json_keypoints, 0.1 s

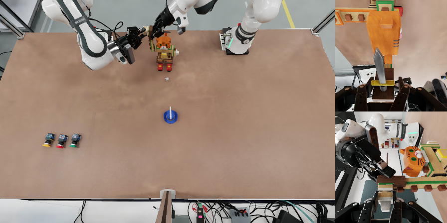R 131 -120 288, -65 76 -4, 3 -2 -100, 31. L 125 -73 277, -1 -68 -74, 100 -4 2, 54. Camera 826 28 928, -33 -2 -94, 0 100 -2
{"right": {"points": [208.6, -211.5, 292.1, 130.1, -119.6, 313.2, 131.6, -120.8, 261.8]}, "left": {"points": [126.0, 7.6, 365.0, 161.8, -74.7, 277.4, 88.3, -72.1, 275.8]}}

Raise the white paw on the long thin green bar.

{"right": {"points": [210.5, -209.8, 290.2, 132.6, -118.1, 295.5, 133.2, -118.7, 275.3]}, "left": {"points": [125.0, 27.2, 380.7, 160.4, -54.5, 292.3, 87.4, -51.7, 290.8]}}
